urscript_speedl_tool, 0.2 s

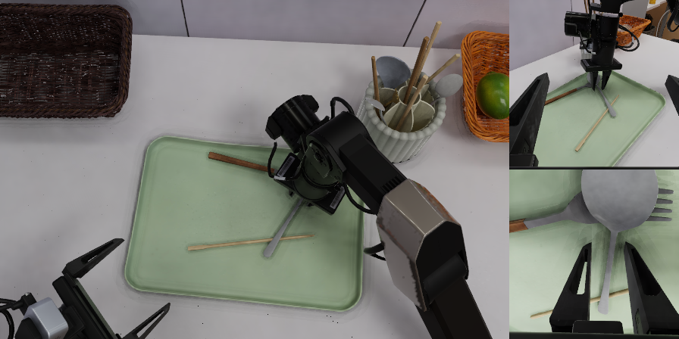R 77 905 269, -13 99 0, 85 11 -52, 26. L -139 690 105, 78 -5 62, 62 -2 -78, 96. Camera 925, 0 94 33, 100 0 0

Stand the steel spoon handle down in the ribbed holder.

speedl(in_tool([0.000, 0.001, 0.014, 0.02, -0.01, 0.01]), a=5) # right
rq_move(255) # right
speedl(in_tool([0.000, 0.000, 0.000, 0.00, 0.00, 0.00]), a=5) # left
rq_move(1) # left
